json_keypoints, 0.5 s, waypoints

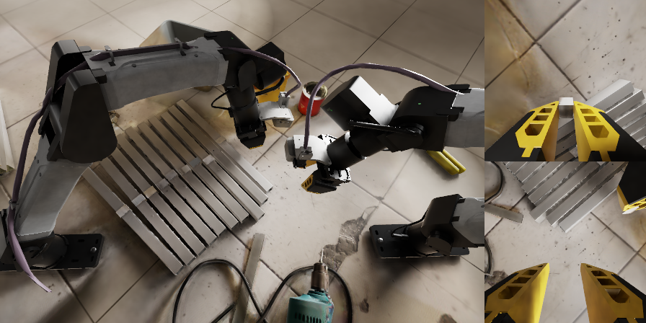R 135 -151 83, -1 49 -87, 100 -1 -1, 42. L 250 -47 55, -9 -24 -97, -99 -12 12, 17. Camera -86 0 547, 49 -2 -87, -3 -100 1
{"right": {"points": [135.2, -208.9, 187.7, 103.5, -150.4, 83.1, 165.5, -150.7, 82.5]}, "left": {"points": [260.7, -18.2, 170.6, 231.6, -49.1, 56.8, 268.3, -44.7, 52.3]}}

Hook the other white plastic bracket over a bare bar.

{"right": {"points": [135.3, -208.9, 187.6, 103.6, -150.5, 83.0, 165.9, -150.9, 82.5]}, "left": {"points": [253.0, 47.0, 198.6, 242.0, 42.9, 78.8, 257.3, 55.9, 78.6]}}
